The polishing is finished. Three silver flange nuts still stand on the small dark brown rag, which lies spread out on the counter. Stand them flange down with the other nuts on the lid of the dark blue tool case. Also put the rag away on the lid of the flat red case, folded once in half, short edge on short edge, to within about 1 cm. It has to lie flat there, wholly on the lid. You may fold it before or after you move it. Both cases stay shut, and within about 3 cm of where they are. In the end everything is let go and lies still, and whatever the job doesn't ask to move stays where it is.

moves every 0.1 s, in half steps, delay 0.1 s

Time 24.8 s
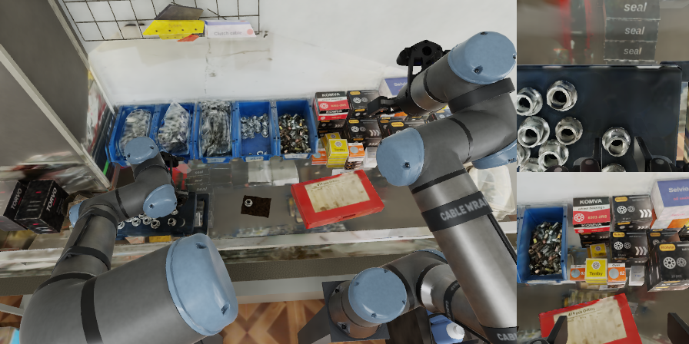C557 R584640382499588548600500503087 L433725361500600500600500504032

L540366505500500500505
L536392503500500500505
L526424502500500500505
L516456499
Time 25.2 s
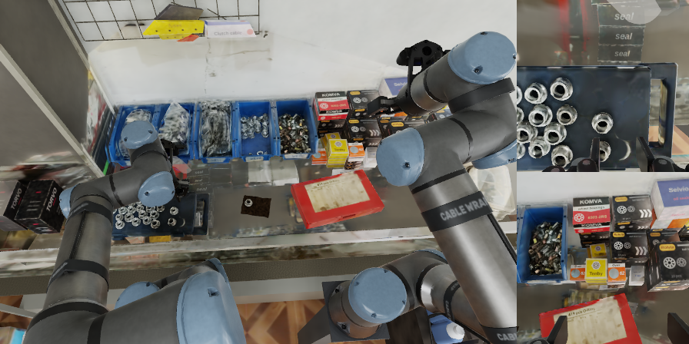C557 R584640382499588548600500503087 L437712362500600500600500504036

L508478501
L504490500
L502494500
hold
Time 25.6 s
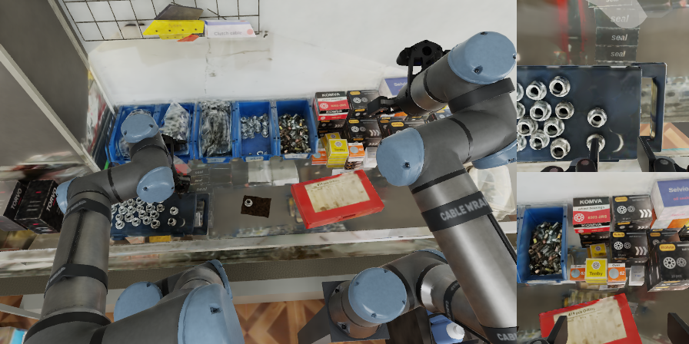C557 R584640382499588548600500503087 L439708362500600500600500504037

hold
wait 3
L508506507
L534516523
L575530544
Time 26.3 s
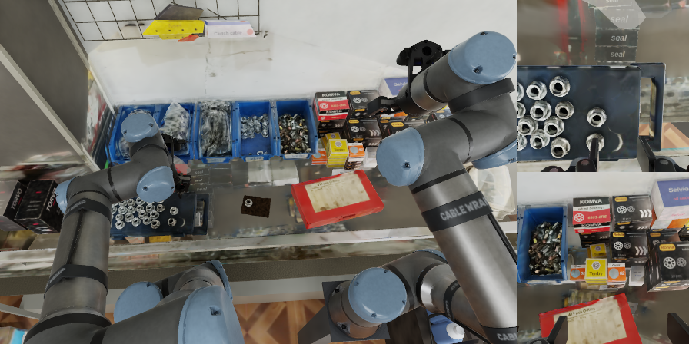C557 R584640382499588548600500503087 L439707362500600500600500504037

L626550564
L677570574500498500500
L723590571
L687576552
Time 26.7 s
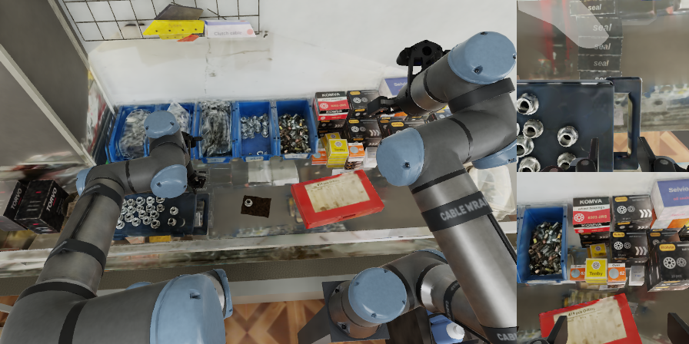C557 R584640382499588548600500503087 L455713370500600500600500504037

L704584533500496500500
L706588513
L701588499
L669576491
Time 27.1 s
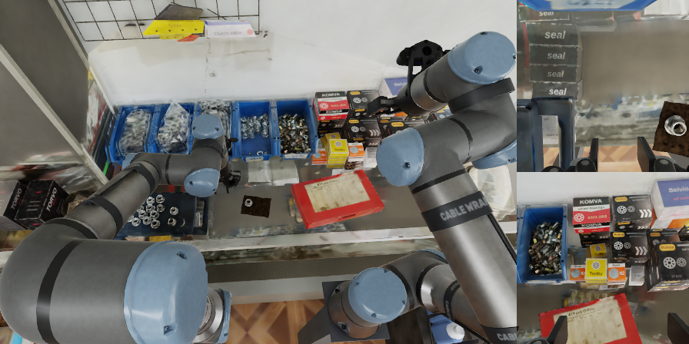C557 R584640382499588548600500503087 L476722374500600500600500505037

L619556489
L573534491
L538520495
L518510497
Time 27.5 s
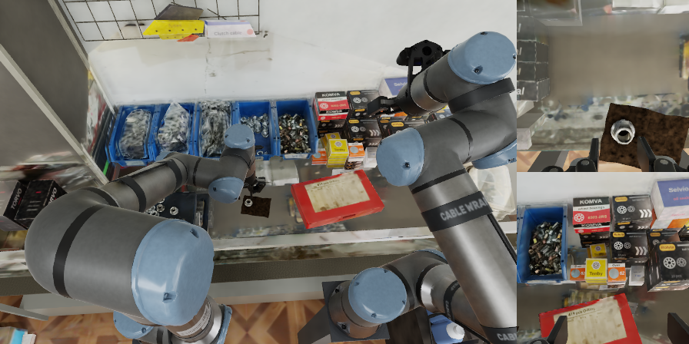C557 R584640382499588548600500503087 L492729373500600500600500506037

L508506499
L504504498
hold
hold
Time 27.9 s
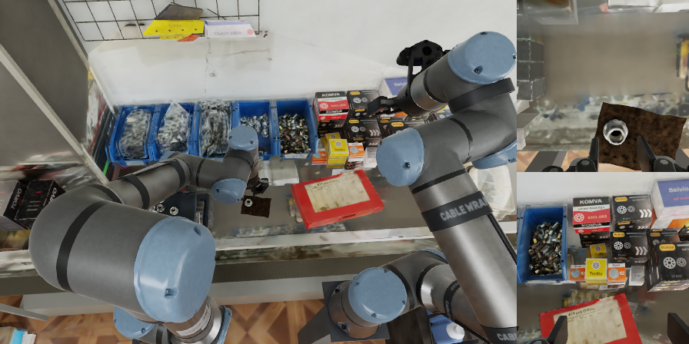C557 R584640382499588548600500503087 L494730373500600500600500506037

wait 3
L498508500
L498518500
L498526500
L498534498
L498536498
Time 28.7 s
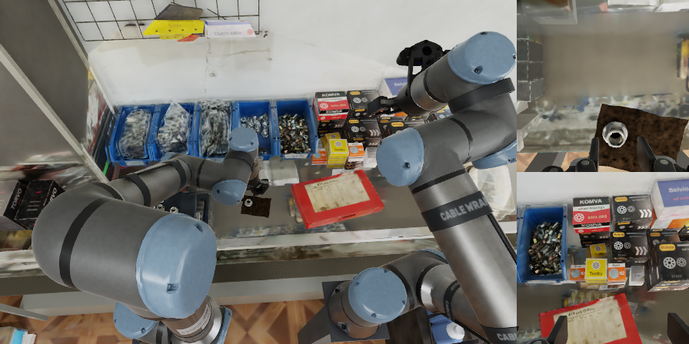C557 R584640382499588548600500503087 L494732373500600500600500506037

L500536498
L500530500
L500526500
L500518500500500500462
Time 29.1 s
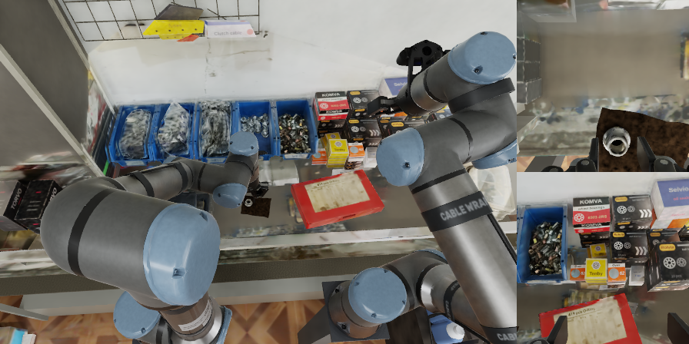C557 R584640382499588548600500503087 L494736373500600500600500506037

L500512498500500500462
L498506498500500500462
L498504498
L498502498500500500474
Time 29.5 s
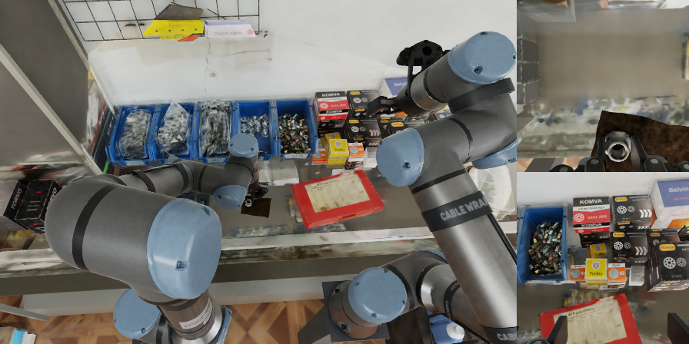C557 R584640382499588548600500503087 L494738373500600500600500506024

L500502498500500500478
L500502498500500500478
L500502498498500500478
L500500498
L500500500
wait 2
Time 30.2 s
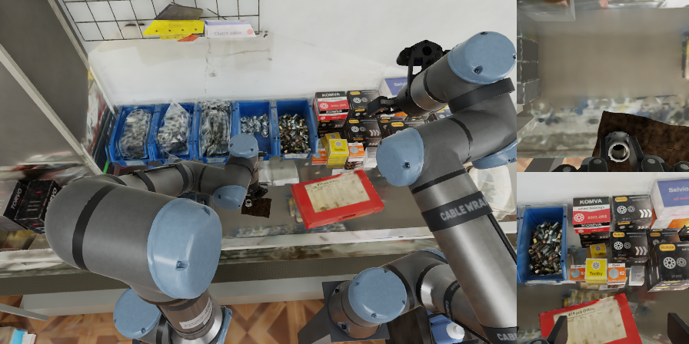C557 R584640382499588548600500503087 L494738373500600500600500506022

L500486500
L500472500
L492440499
L486410503
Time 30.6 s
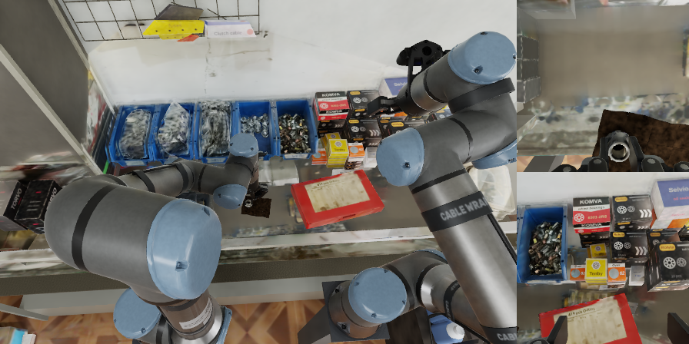C557 R584640382499588548600500503087 L494737372500600499600500506022

L472388504
L460376503
L466400501
L474428502
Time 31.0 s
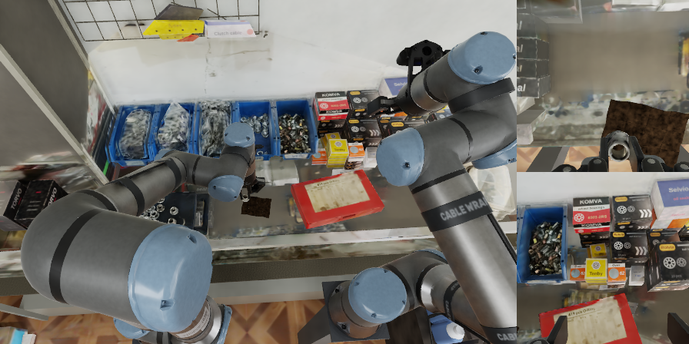C557 R584640382499588548600500503087 L491724372500600499600500506022

L486456501
L492476503
L498486504
L498492504
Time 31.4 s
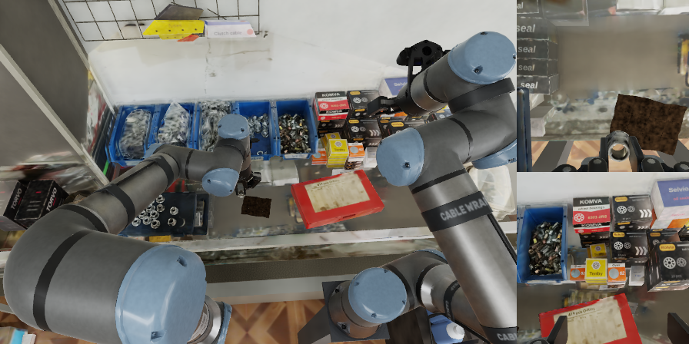C557 R584640382499588548600500503087 L489719372500600499600500506022

L500494504
L500496502
hold
hold
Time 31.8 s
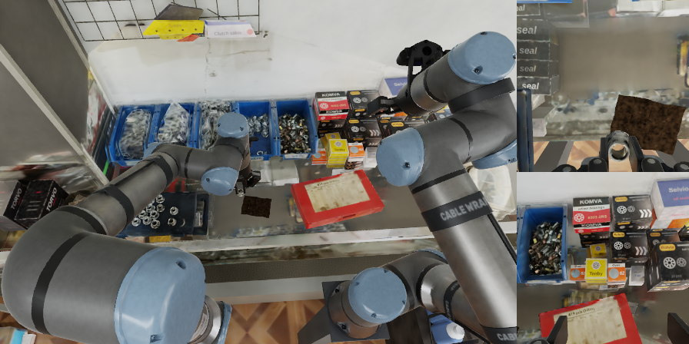C557 R584640382499588548600500503087 L489718372500600499600500506022

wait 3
L488502503
L451504510
L398508518
L340512522
L290514516500502502490
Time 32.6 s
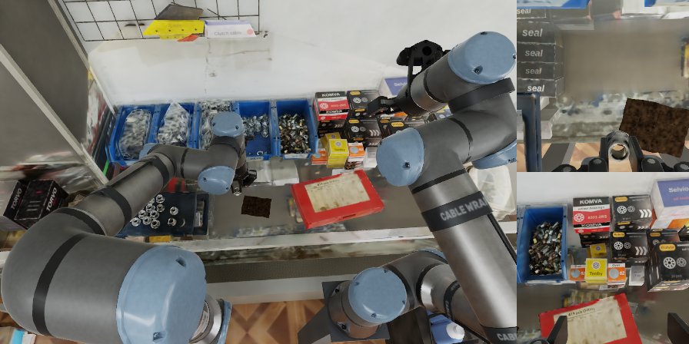C557 R584640382499588548600500503087 L481719374500600500600500506022

L257518504
L246520487500504502490
L258520470
L290518460
